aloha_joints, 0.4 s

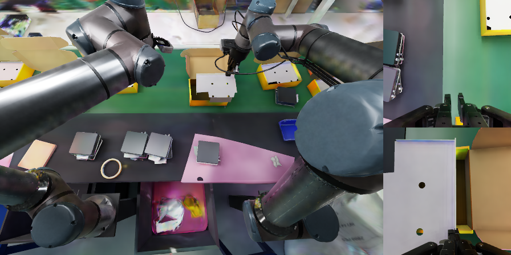R joints 92 -68 92 -114 -83 93, 614 -196 145, 0 12 -99, 100 -1 0, 2. L joints 50 -82 96 -104 -89 51, 501 143 232, 1 0 -100, 100 0 1, 12. Camera 80 1 750, 38 -2 -92, -2 -100 1
[0.871, -1.431, 1.680, -1.818, -1.556, 0.883, 0.14, 1.608, -1.183, 1.601, -1.996, -1.440, 1.631, 0.02]

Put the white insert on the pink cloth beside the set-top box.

[0.871, -1.431, 1.680, -1.819, -1.556, 0.882, 0.14, 1.471, -1.552, 2.084, -2.105, -1.429, 1.600, 0.00]
